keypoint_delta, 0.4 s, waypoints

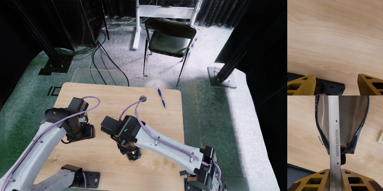R -43 672 120, -3 100 -4, 95 4 32, 11. L -262 696 171, -1 100 0, 97 1 22, 50. Camera 828, 2 87 50, 100 -2 0

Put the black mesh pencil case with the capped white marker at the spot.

R488569538520501501498498494 L500500500504500501496500499
